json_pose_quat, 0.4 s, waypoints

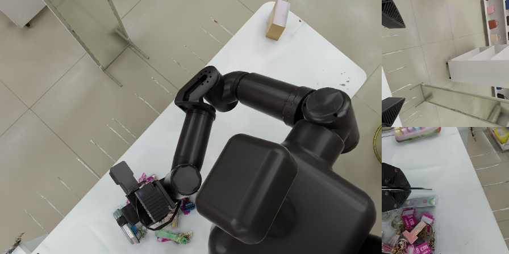R 248 254 82, 17 50 -85, -28 -80 -53, 3. L 374 438 252, 75 -31 -58, -39 -92 -1, 103. Camera 161 29 1007, 10 -13 -99, -81 -59 0
{"right": {"position": [0.248, 0.254, 0.082], "rotation": [0.269, -0.948, 0.161, -0.046], "gripper": 0.003}, "left": {"position": [0.374, 0.438, 0.252], "rotation": [0.086, 0.870, -0.183, 0.449], "gripper": 0.103}}

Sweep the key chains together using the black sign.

{"right": {"position": [0.243, 0.179, 0.109], "rotation": [0.209, -0.970, 0.121, -0.038], "gripper": 0.000}}
